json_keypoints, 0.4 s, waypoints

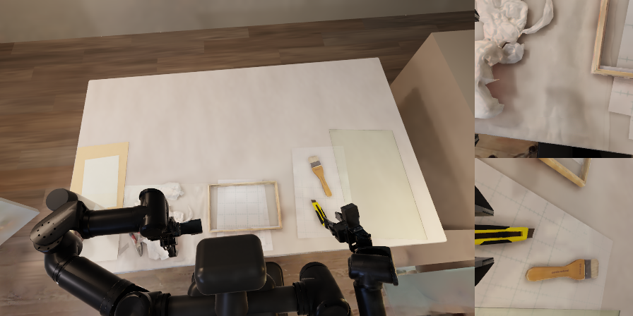R 243 -403 93, 62 17 -77, 25 -97 0, 45. L 217 225 87, -1 2 -100, -100 -10 1, 105. Camera 63 -27 1184, 40 -2 -92, -8 -100 -1
{"right": {"points": [168.0, -423.2, 184.8, 234.2, -371.7, 93.0, 250.8, -434.6, 92.7]}, "left": {"points": [218.4, 221.8, 207.0, 155.2, 218.4, 87.4, 279.4, 230.7, 86.6]}}

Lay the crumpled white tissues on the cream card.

{"right": {"points": [168.2, -422.8, 185.4, 234.3, -370.7, 93.8, 251.2, -434.1, 93.5]}, "left": {"points": [213.5, 257.2, 166.3, 145.6, 284.4, 52.1, 270.8, 302.9, 52.2]}}
